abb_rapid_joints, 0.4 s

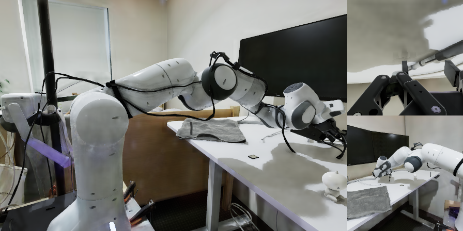R joints -1 66 -23 -54 12 164 16, 918 -246 18, 66 -33 -68, 45 89 0, 55. Camera -61 -440 261, 53 82 -19, 84 -54 1
MoveAbsJ [-1.2,65.8,-23.2,-54.5,12.2,164.0,16.1], vmax, fine, tool0;
g_MoveTo 55.3;

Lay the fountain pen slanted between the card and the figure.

MoveAbsJ [-1.9,69.6,-23.6,-50.0,12.1,164.3,17.4], vmax, fine, tool0;
g_MoveTo 55.8;
